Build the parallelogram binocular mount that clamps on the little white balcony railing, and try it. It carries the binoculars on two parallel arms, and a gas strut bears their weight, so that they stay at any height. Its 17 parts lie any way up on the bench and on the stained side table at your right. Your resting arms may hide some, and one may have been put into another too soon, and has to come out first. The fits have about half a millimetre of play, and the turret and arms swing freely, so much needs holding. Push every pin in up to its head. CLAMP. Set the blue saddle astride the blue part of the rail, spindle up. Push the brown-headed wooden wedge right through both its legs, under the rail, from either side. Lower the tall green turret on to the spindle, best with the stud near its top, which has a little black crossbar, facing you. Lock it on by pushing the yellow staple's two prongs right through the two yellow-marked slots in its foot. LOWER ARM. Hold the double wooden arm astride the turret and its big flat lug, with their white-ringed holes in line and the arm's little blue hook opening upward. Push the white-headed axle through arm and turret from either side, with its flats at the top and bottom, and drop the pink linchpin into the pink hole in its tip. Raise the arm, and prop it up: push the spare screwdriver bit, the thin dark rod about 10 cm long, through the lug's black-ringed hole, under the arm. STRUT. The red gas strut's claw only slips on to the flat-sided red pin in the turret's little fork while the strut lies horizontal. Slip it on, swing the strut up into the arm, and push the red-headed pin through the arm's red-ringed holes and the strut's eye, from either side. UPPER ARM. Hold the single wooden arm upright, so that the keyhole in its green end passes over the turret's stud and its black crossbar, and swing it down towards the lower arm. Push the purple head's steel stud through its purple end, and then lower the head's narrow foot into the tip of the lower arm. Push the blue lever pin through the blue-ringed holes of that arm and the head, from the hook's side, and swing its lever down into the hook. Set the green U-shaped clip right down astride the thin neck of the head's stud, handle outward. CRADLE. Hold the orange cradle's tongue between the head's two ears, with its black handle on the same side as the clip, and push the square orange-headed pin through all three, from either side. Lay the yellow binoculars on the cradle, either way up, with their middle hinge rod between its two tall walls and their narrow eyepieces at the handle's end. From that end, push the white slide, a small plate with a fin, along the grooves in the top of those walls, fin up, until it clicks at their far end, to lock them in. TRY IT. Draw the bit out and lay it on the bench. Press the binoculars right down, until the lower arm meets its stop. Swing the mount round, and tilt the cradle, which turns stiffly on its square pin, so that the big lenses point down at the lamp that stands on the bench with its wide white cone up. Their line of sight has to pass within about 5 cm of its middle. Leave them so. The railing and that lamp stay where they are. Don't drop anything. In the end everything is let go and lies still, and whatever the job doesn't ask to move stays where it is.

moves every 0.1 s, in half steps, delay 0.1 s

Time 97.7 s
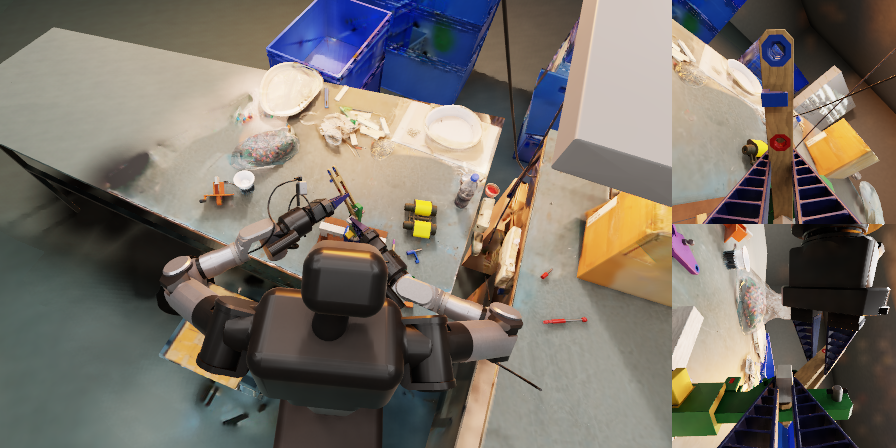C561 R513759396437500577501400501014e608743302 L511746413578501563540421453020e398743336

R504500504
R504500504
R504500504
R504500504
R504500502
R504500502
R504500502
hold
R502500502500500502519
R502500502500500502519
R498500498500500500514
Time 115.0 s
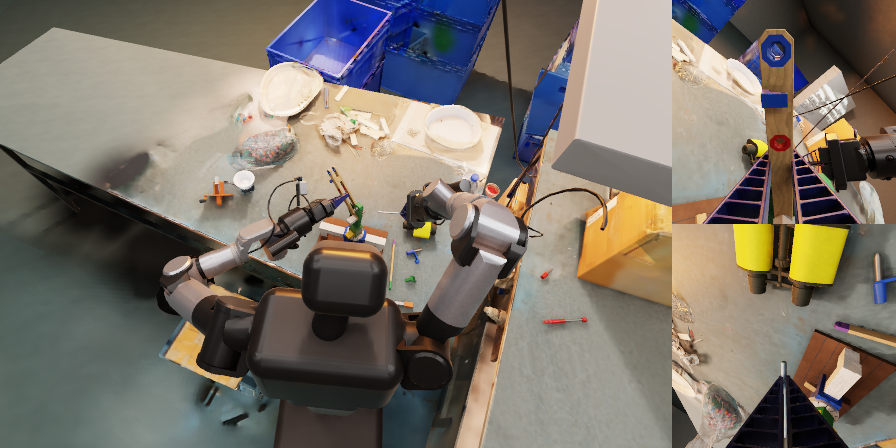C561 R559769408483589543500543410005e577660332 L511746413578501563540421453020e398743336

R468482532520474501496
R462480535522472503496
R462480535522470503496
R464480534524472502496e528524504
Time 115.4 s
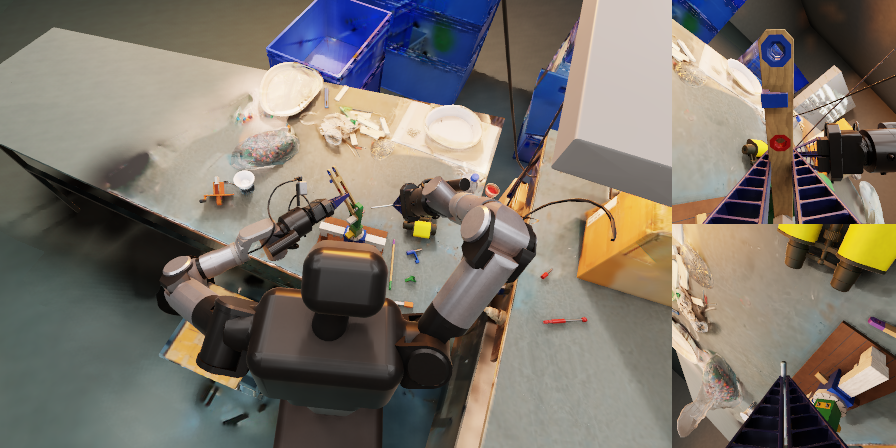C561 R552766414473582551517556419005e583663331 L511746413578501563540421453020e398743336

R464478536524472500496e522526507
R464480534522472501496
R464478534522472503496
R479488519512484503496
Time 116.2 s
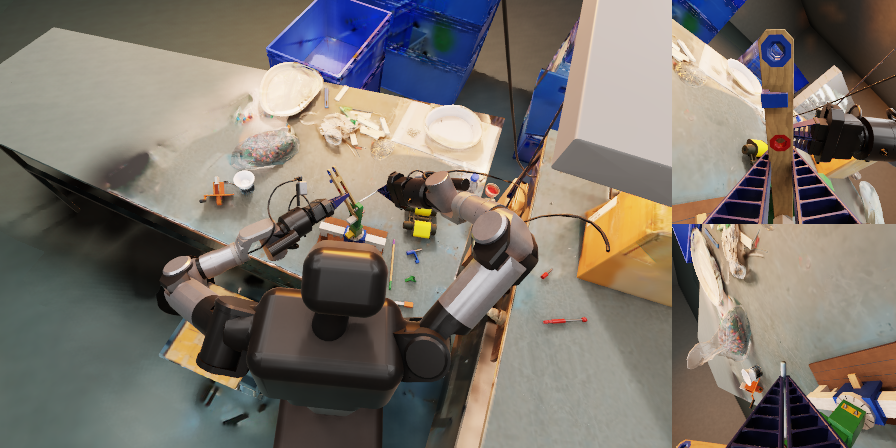C561 R539759424453567558539574446005e590673334 L511746413578501563540421453020e398743336

R488496503504494500496
R488500495
R488500493
R489498493
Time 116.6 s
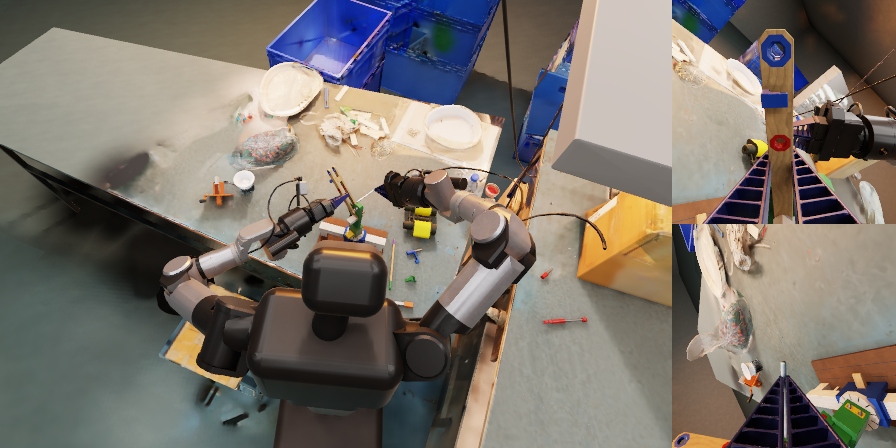C561 R536758424451566557542575449005e590674334 L511746413578501563540421453020e398743336

R488496493
R489496493
R494498496
hold
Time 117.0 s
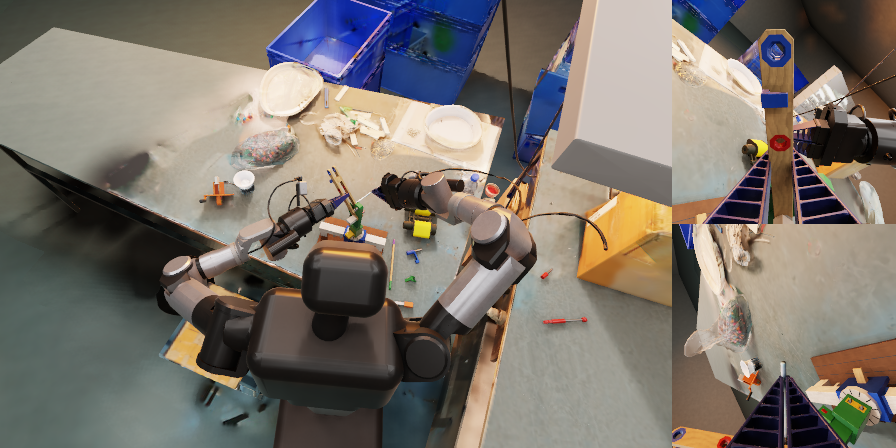C561 R534758423451566557542575449005e590673334 L511746413578501563540421453020e398743336

hold
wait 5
R498498498500500502496
R496494496500502504496
R498496498
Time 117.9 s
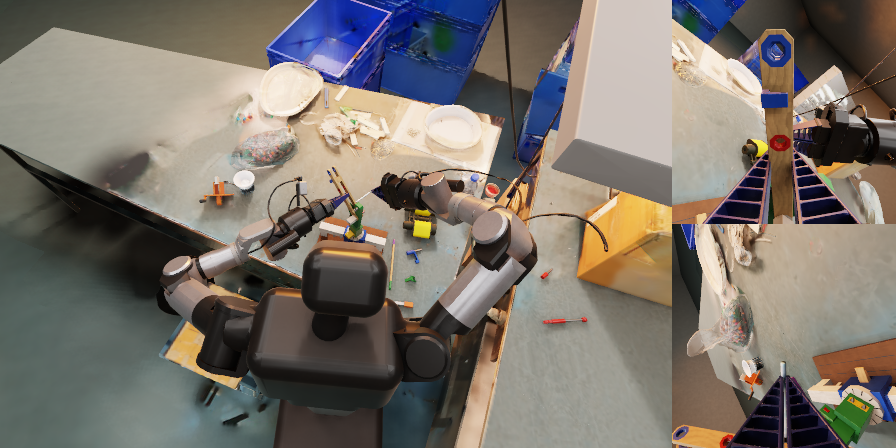C561 R533758423451565558541576449005e590673334 L511746413578501563540421453020e398743336

hold
hold
hold
R496500496
R492500495
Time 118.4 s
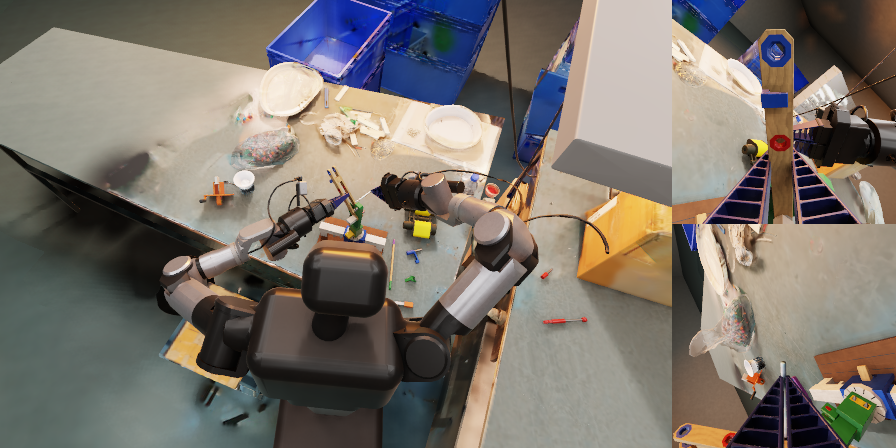C561 R533757422450565558540576449005e591673333 L511746413578501563540421453020e398743336

R487498491
R488496493
R489496493502498500496
R489496493
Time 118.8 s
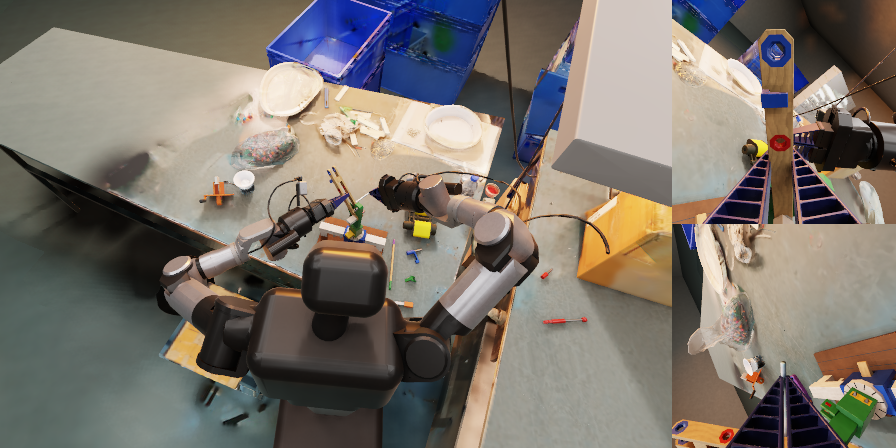C561 R531758421450565558540576449005e591673333 L511746413578501563540421453020e398743336

R492498495
R496498496
hold
hold
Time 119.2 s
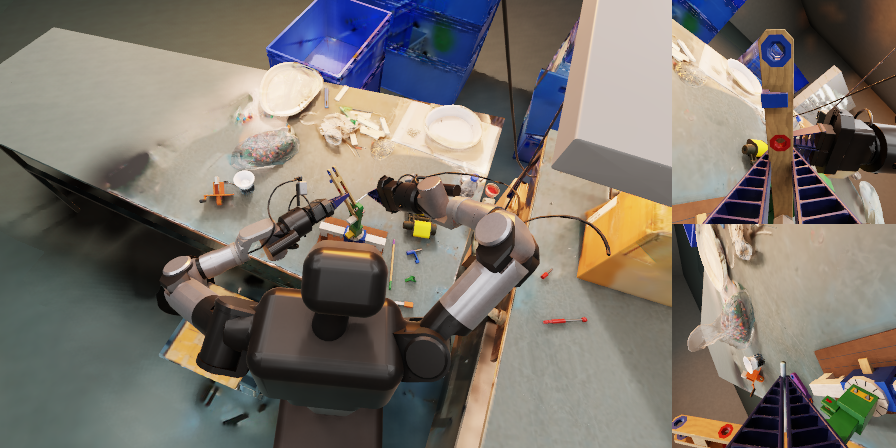C561 R530757420450564558540576449005e591672333 L511746413578501563540421453020e398743336

hold
R489498493
R481498485
R475498480
R477498481
R485498487
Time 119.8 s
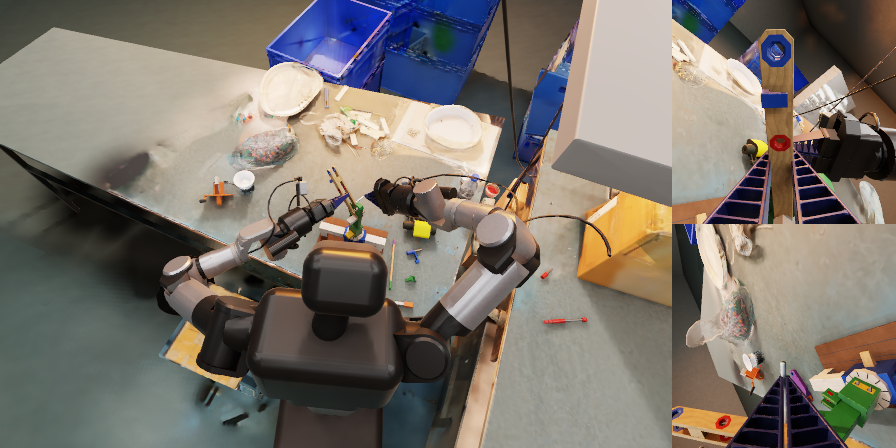C561 R527757417450564558540577450005e591672332 L511746413578501563540421453020e398743336

R487498491
R487498491
R485498489
R489498491
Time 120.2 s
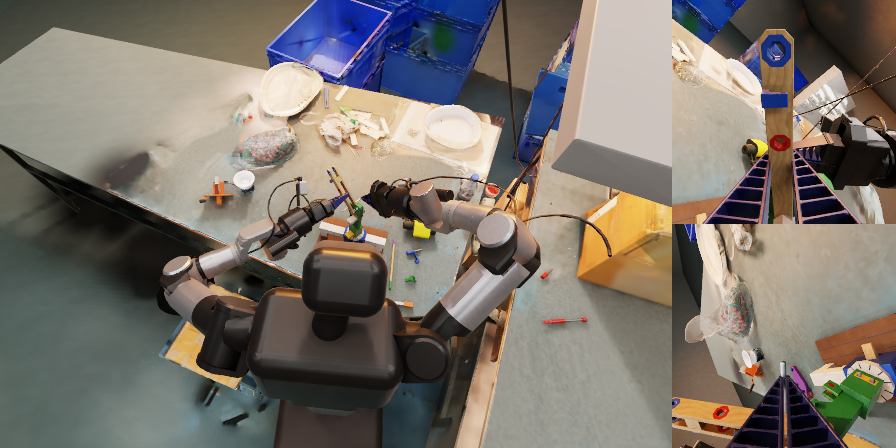C561 R524757415450564558540577450005e591671332 L512746413578501563540421453020e398743336

R489498491
R487498489
R489498491
R496500496
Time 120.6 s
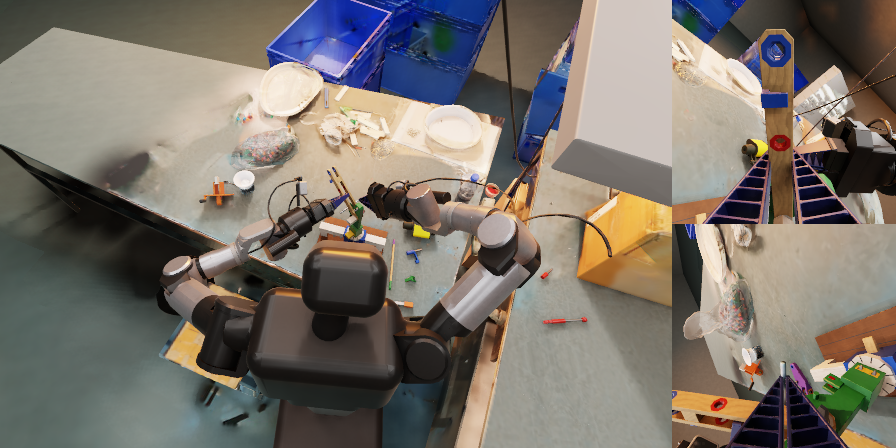C561 R522757413450564558541577450005e591671331 L512746413578501563540421453020e398743336

hold
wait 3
L496506504492498495490
L494510506485498489490
L494510504487498491490
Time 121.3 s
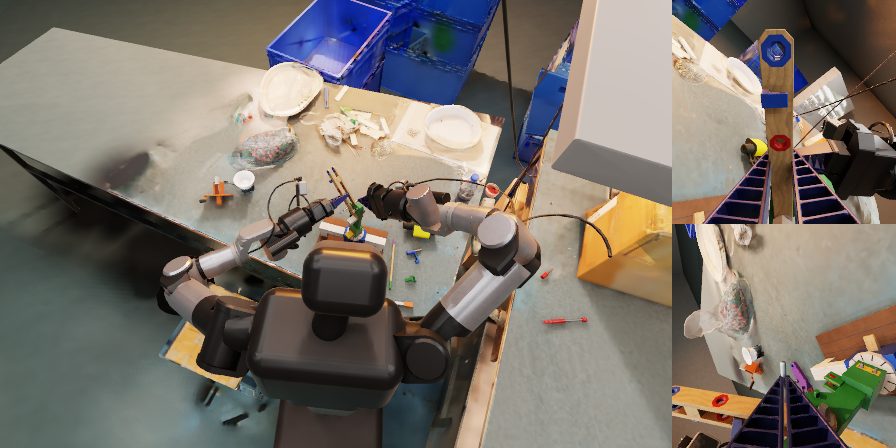C561 R522757413450564558540577450005e591671331 L511747413578502563538418456020e398743335

L498504502494500496490
hold
hold
hold
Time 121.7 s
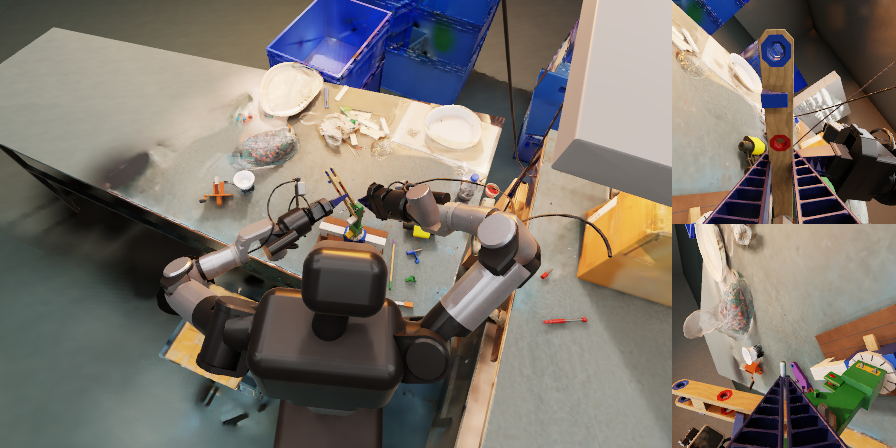C561 R522757413450564558540577450005e591671331 L511748413577502563535416460020e398744335

hold
L498502502496500496490
L498504502494500494490
L498504502
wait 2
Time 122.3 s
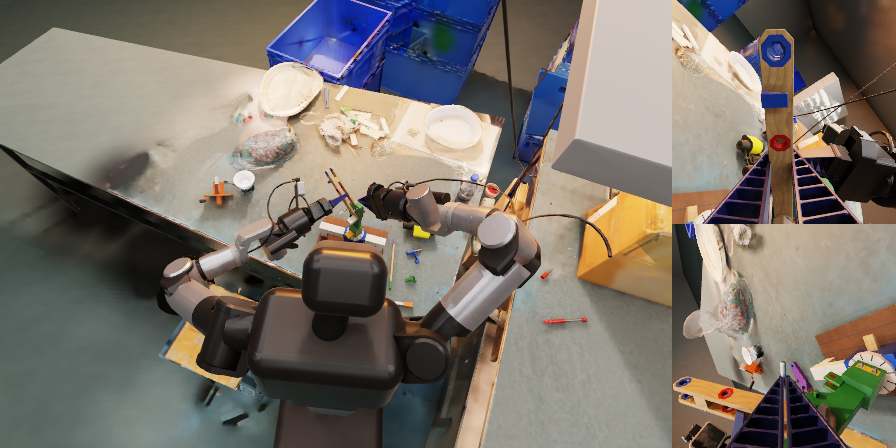C561 R522757413450564558540577450005e591671331 L511748414578502563533414462020e399744335

hold
R500498500500498500518
R500498500500498500518
R500498502502500500513
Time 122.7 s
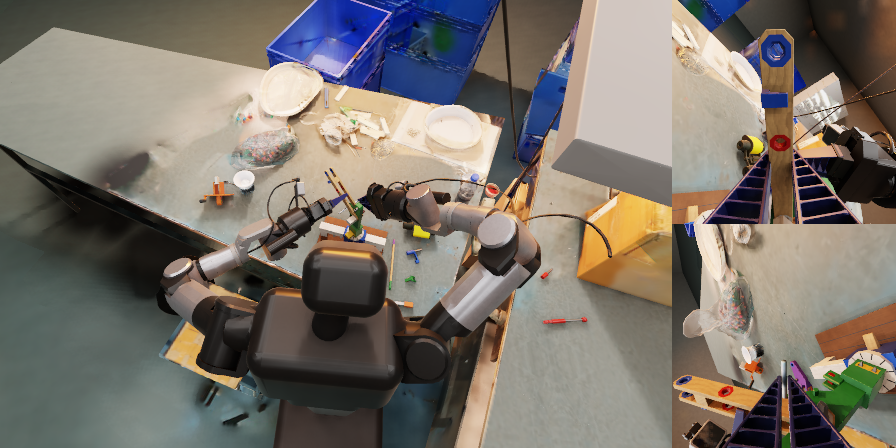C561 R522757413450564558540577450014e591671331 L510749414577502563533414462020e399744335

hold
hold
hold
hold
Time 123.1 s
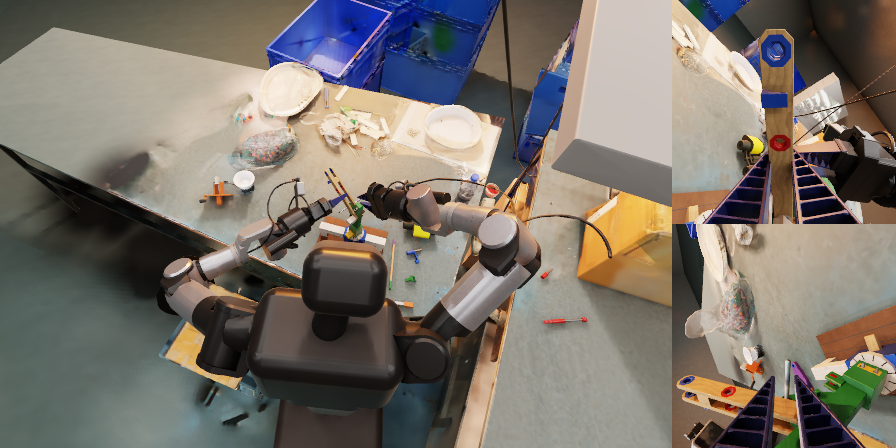C561 R522757413450564558540577450021e592670330 L510749414577502563533414462020e399744335

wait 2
R517478479
R535454460
R552456463
R556470472
R551482481
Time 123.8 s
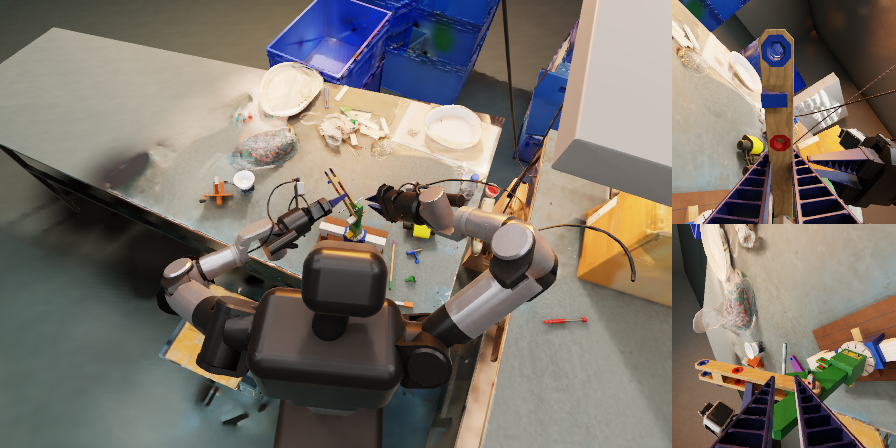C561 R530750406449564558541577451021e595665322 L510749414577502563533414462020e399744335

R543488489
R540496495
R536498500
R530498502
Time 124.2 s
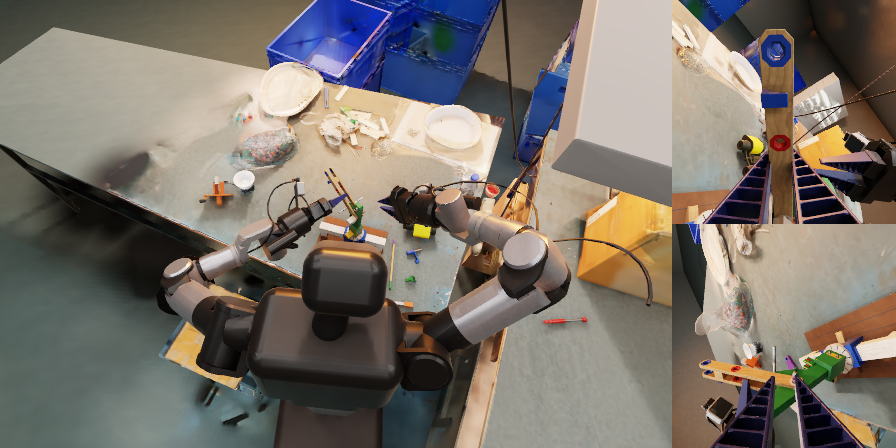C561 R538748404449564558540577450021e598664316 L510749414577502563533414462020e399744335

R524498502e500494494
R520496503e496494496
R518498501
R516498501
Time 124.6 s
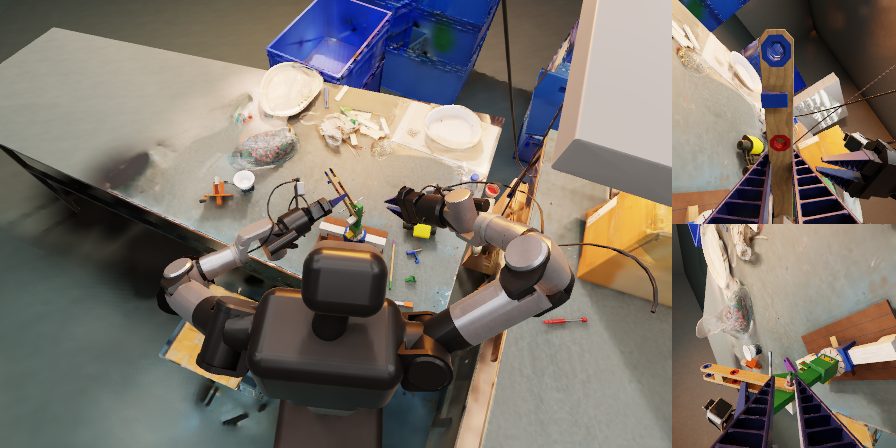C561 R543748403449564558540577450021e599664314 L510749414577502563533414462020e399744335

R516498501
R516496503
R512496503
R506496504
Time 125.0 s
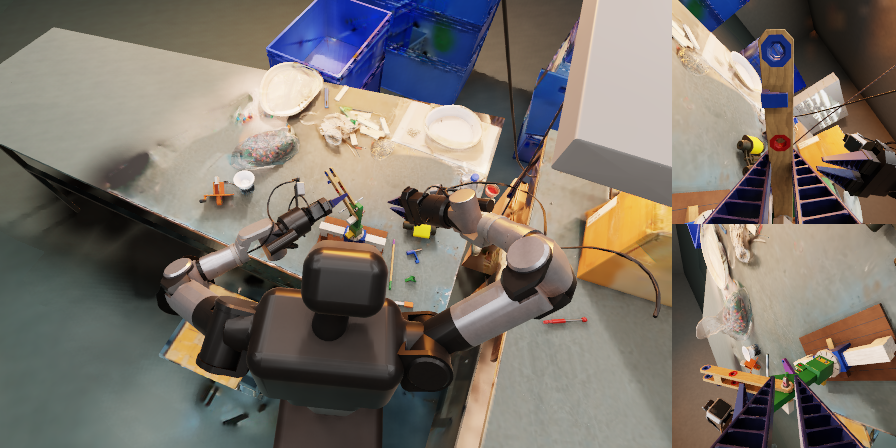C561 R546748403449564558540577450021e600664313 L510749414577502563533414462020e399744335

hold
hold
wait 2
L506500504500512500490
L514500507500524500490
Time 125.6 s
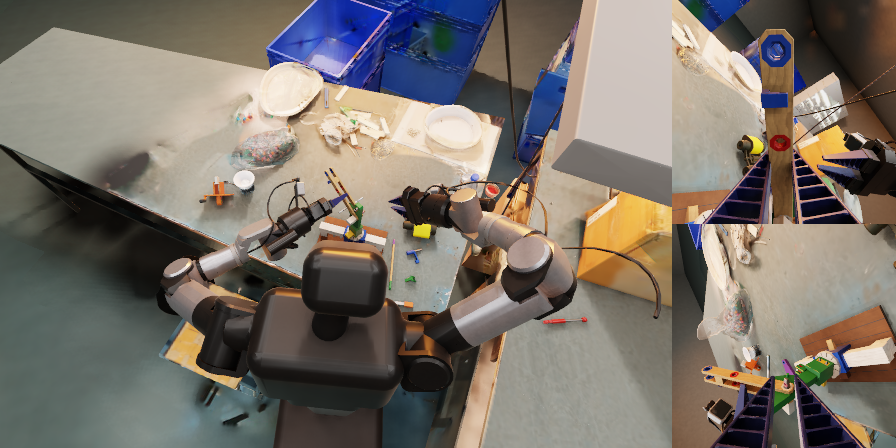C561 R546748404450564558540577450021e600664313 L511749414579502562532414462020e399743336

L515502513500528502490
L515500511502530502490
L515500511502530502490
L515502511500528502490
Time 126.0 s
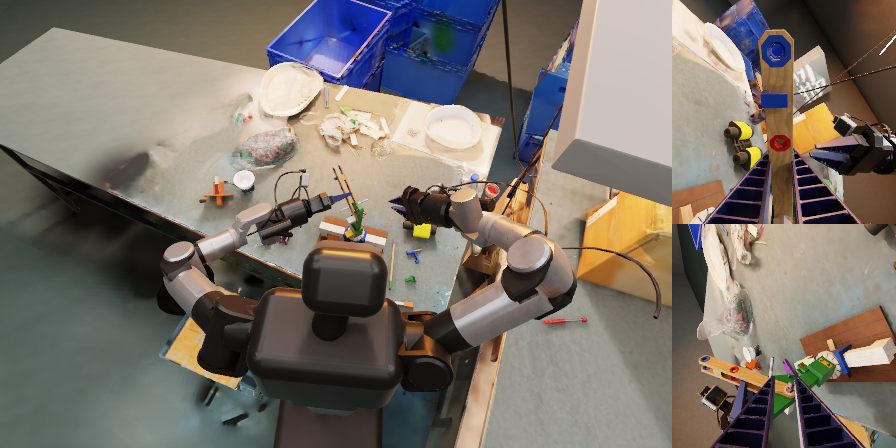C561 R546748404450564558540577450021e600664313 L515748415590502544523413456020e400734344

L507502510500516502490
L507502508502514500490
L512500503502520500490
L511500507500518502490
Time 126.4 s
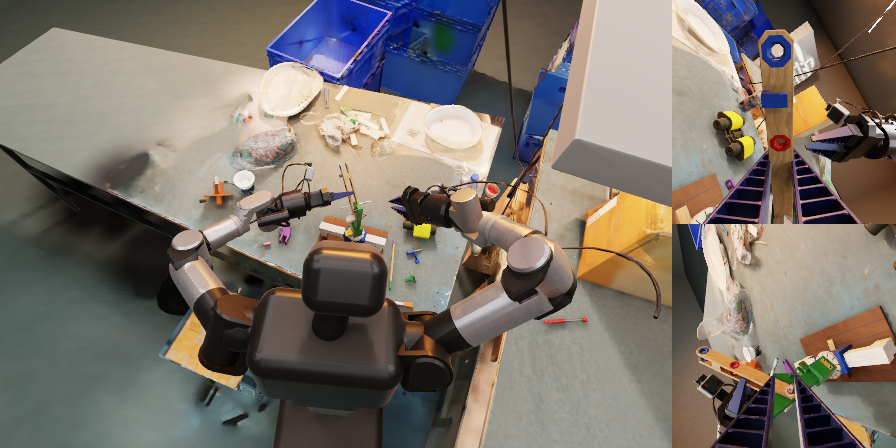C561 R546748404450564558540577450021e600664313 L517749415596502529516413453020e405729350

L511502507500518502490
L512500505502520500490
L508500505502518500490
L502502506500508502490
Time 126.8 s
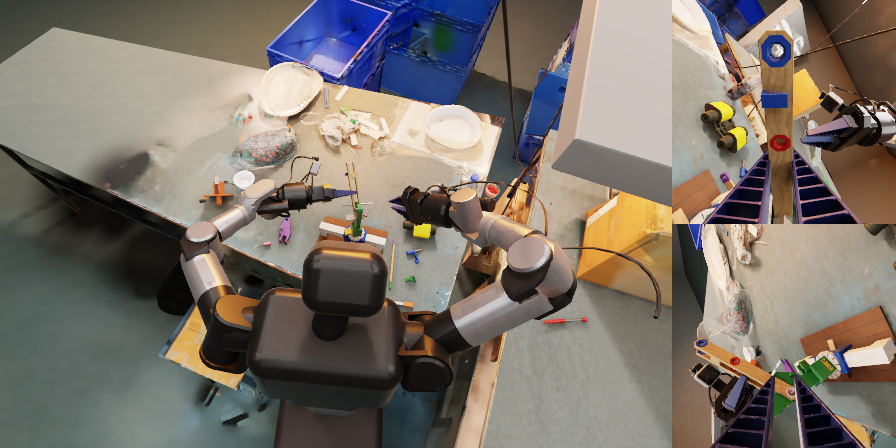C561 R546748404450564558540577450021e600664313 L520748416599501515509413451020e413728355

L500502506
hold
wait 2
L498500502500500500519
L498500502500500500519
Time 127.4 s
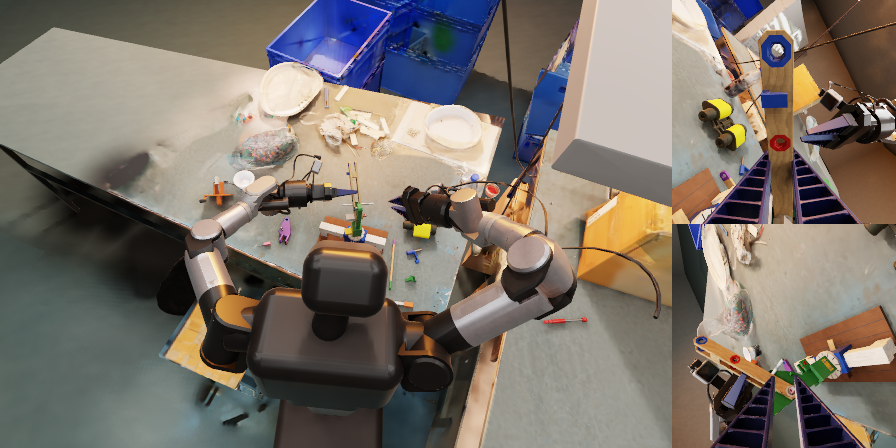C561 R546748404450564558540577450021e600664313 L520749416599502513508413451021e416727356

L500500500500500500515
hold
hold
hold
